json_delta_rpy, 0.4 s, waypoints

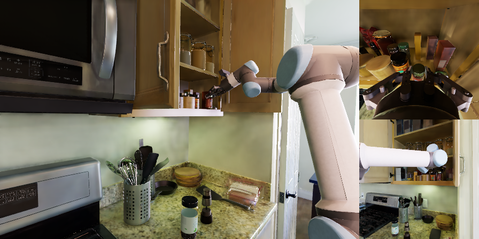R 742 -346 599, 88 1 -47, 0 -100 -2, 36. Camera 135 583 494, 68 -73 -4, -73 -68 2

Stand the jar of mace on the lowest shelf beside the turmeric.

{"arm": {"position": {"x": -32.0, "y": 1.1, "z": 4.0}, "rotation": {"roll": -0.4, "pitch": -0.4, "yaw": 0.0}, "grip": 0.00}}
